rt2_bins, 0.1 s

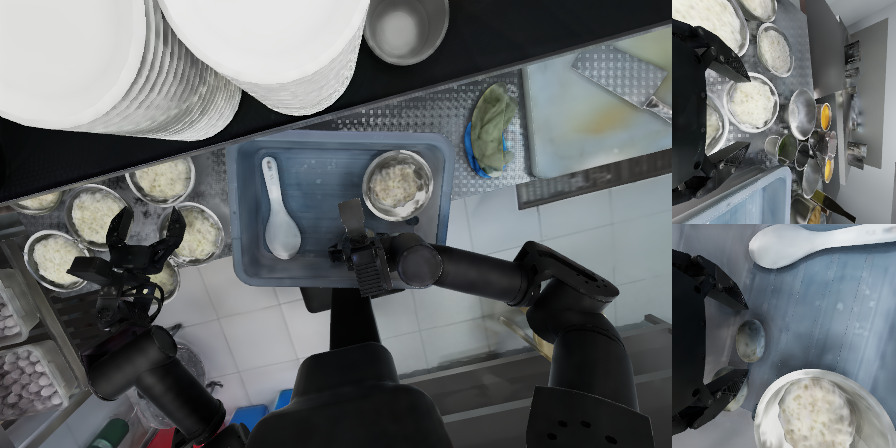R 126 -82 49, -11 1 -99, 0 -100 -1, 103. L 360 346 145, 76 -20 -61, -24 -97 1, 103. Camera 364 -81 805, -23 6 -97, -25 -97 0

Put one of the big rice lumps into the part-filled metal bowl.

0 128 128 123 128 128 128 0 128 128 128 128 128 128 0
